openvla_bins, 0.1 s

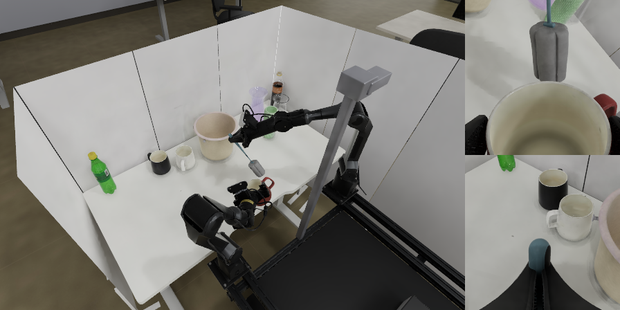R -2 -64 1129, -85 29 44, 14 -69 71, 1. L 87 135 1108, 24 -36 90, 85 -38 -38, 84. Camera 1049, 0 -69 -72

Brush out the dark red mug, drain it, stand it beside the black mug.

128 121 120 130 120 135 0 127 125 134 129 124 136 110
